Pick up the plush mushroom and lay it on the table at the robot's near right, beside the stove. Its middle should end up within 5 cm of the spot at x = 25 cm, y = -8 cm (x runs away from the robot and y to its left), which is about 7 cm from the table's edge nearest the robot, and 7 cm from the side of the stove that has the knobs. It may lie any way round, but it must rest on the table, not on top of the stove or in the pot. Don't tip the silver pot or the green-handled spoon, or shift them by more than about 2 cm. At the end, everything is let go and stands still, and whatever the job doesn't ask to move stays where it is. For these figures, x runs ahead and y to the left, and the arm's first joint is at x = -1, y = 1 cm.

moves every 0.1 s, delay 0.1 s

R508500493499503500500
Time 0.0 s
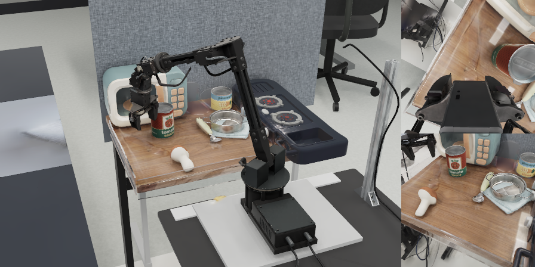C530 R460664546495599514440509421052

R516498486499506500500
R527496477497513501500
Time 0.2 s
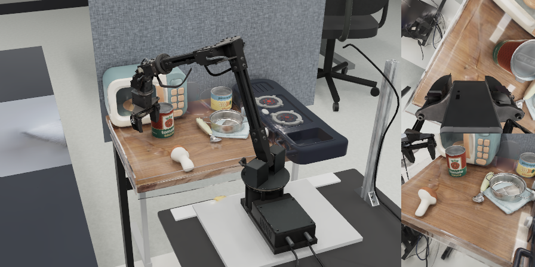C530 R462666544497599512437508422052

R533492472497518502500
R541493466496523502500
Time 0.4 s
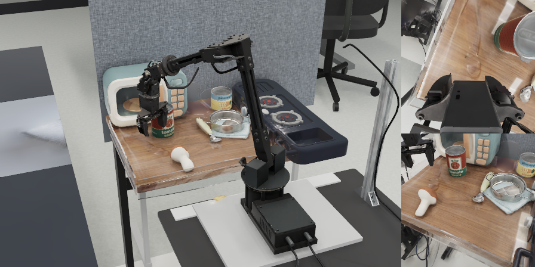C530 R470666537499600509426505433052

R545495464495525502500
R540500469497518502500
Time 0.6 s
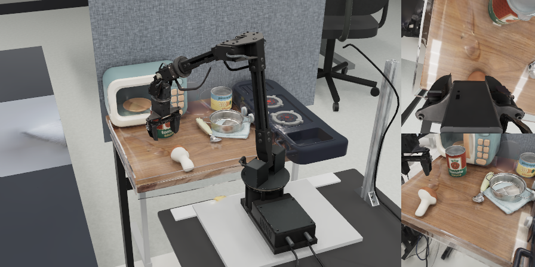C530 R479666529499600504415502448052

R532504476499510502500
R520507486500504501500
